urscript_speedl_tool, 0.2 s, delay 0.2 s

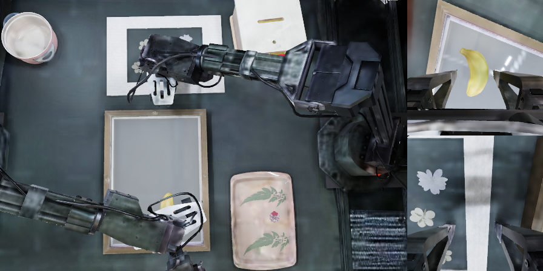R -68 798 242, -2 100 0, 4 0 -100, 53. L -39 758 -74, 4 100 -1, -93 3 -37, 58. Camera 810, 4 99 14, 100 -4 0

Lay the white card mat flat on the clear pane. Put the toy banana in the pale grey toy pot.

speedl(in_tool([0.004, 0.003, 0.000, 0.00, 0.00, 0.00]), a=5) # right
rq_move(38) # right
speedl(in_tool([0.000, 0.000, 0.000, 0.00, 0.00, 0.00]), a=5) # left
rq_move(19) # left
